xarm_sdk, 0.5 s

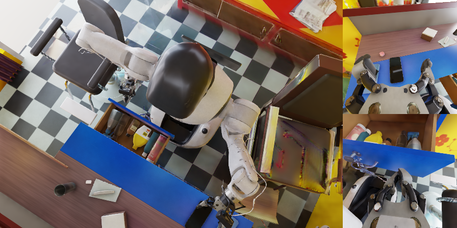R 132 -343 819, 85 24 -46, 25 -97 -5, 0. L 452 348 1082, 93 -25 -26, -25 -97 1, 120. Camera 284 68 2112, -17 -10 -98, -49 87 0
right.set_servo_cartesian([132.2, -342.9, 818.9, -174.5, -62.2, 9.8])
right.set_gripper_position(0)
left.set_servo_cartesian([451.5, 347.6, 1082.3, 176.8, -74.9, -11.5])
left.set_gripper_position(850)

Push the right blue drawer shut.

right.set_servo_cartesian([136.7, -342.9, 800.1, -178.8, -64.8, 13.6])
